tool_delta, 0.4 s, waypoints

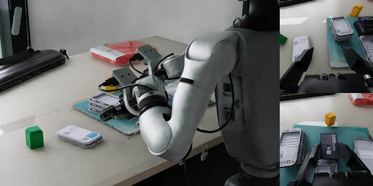R -2 502 1309, -57 59 57, 71 0 70, 47. L -57 499 1133, -54 56 63, 76 0 65, 74. Camera 550, 0 37 93, 100 0 0

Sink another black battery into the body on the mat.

R495498480500500500489 L500500500500500500501
